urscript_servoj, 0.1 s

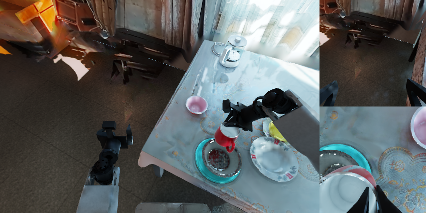R joints -6 -47 19 114 14 -42 77, 456 -207 159, 7 46 -89, 97 -22 -4, 9. L joints -31 4 3 -125 5 26 0, 446 253 144, 93 1 -37, 1 -100 0, 89. Torso joints -272. Base. Head 0 57. Camera 154 58 763, 54 3 -84, 1 -100 -2
servoj([-0.0972, -0.8240, 0.3299, 1.9833, 0.2379, -0.7376, 1.3476]) # right
rq_move(229) # right
servoj([-0.5396, 0.0704, 0.0554, -2.1771, 0.0830, 0.4467, -0.0033]) # left
rq_move(3) # left
set_torso([-0.272])
set_base([0.000, 0.000, 0.0000])
set_head([0.0000, 0.9982])

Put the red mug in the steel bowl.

servoj([-0.0283, -0.8513, 0.3304, 2.0652, 0.2314, -0.7396, 1.3495]) # right
rq_move(255) # right
rq_move(1) # left
set_base([0.000, 0.000, -0.0004])
set_head([0.0000, 0.9994])
